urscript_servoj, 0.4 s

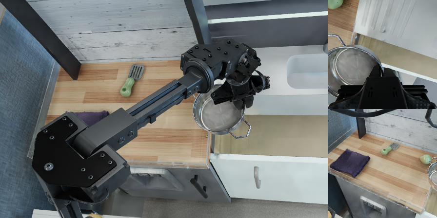R joints -37 21 4 1 63 -57, 292 -218 74, 0 -1 -100, 31 -95 1, 6. Camera -2 -274 686, 40 29 -87, 11 -96 -27
servoj([-0.6458, 0.3690, 0.0730, 0.0208, 1.0989, -0.9921])
rq_move(226)

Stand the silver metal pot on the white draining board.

servoj([-0.6616, 0.6094, -0.3172, 0.0209, 1.2578, -0.9932])
rq_move(255)
